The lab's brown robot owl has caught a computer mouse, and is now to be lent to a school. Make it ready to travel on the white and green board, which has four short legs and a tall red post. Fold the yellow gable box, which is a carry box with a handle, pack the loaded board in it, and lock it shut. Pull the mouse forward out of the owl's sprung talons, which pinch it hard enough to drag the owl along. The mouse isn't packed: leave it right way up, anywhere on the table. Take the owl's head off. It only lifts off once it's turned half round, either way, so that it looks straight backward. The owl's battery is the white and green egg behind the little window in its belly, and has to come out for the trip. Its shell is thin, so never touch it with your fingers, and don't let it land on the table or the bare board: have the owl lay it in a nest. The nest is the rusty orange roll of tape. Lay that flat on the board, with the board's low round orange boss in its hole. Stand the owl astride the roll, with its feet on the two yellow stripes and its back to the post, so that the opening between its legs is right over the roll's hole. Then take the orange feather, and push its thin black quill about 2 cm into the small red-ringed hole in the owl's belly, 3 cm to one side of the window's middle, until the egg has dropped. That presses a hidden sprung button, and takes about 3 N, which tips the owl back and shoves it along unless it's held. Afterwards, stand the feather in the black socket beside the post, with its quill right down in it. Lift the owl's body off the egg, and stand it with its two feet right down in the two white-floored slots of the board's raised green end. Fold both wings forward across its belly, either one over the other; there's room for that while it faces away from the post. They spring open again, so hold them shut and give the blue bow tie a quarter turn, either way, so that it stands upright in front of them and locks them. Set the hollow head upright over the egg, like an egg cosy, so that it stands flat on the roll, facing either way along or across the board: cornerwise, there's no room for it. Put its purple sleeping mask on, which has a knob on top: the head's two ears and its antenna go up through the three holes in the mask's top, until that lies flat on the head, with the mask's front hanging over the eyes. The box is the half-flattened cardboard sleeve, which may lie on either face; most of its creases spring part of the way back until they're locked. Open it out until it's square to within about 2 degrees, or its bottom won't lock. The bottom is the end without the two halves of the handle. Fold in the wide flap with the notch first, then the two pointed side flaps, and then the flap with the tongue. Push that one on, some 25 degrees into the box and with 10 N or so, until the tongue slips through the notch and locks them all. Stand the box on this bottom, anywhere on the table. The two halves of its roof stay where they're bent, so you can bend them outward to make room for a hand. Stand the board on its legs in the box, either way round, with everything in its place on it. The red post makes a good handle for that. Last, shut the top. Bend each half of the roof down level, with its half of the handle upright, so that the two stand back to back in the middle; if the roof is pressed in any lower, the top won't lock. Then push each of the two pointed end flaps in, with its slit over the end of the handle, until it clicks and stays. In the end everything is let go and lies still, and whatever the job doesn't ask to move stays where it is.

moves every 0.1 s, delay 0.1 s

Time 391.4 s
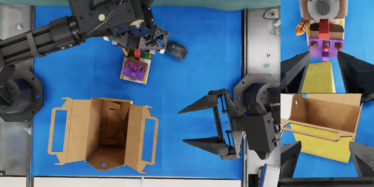C589 R532608230410541486485501599064 L499628290499600502597502477035

R498509500 L497509504499497501500
R498510500 L496508504499497501500
R498509500 L496507504499497501500
R498510500 L496506503
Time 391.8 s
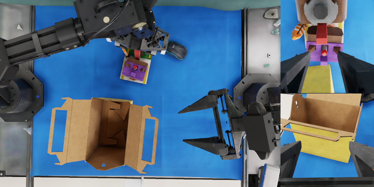C589 R532608230410541486485501599064 L500631290498600501597502477035

R498510500 L496506503
R498509500 L496504502
R498510500 L496500503
R498509500 L495498503
